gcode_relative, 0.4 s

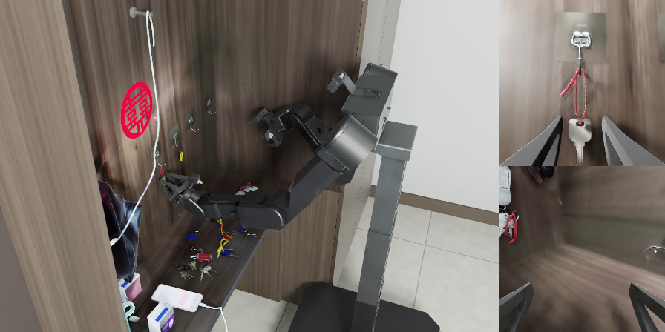R 440 -234 269, 79 -2 -61, 61 0 79, 99. L 642 158 253, 86 1 51, 0 -100 1, 41. Camera -212 1463 1355, 31 -76 -56, -93 -38 0

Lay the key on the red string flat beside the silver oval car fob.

T2 G91 G1 X0.6 Y-3.2 Z1.5 A0.0 B-0.3 C-0.1 S38.4
